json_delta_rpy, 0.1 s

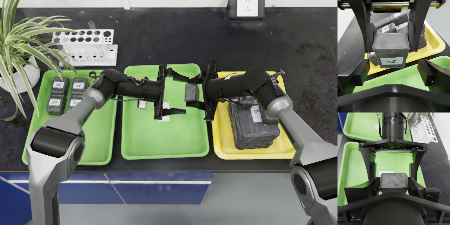R 421 -48 193, 29 67 -68, 94 -6 35, 53. L 429 -22 167, 6 -93 -36, -93 8 -36, 85. Camera -25 6 896, 48 1 -88, 2 -100 -1

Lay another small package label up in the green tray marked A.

{"right": {"grip": 0.13}, "left": {"position": {"x": 0.9, "y": -3.3, "z": -1.4}, "grip": 1.00}}
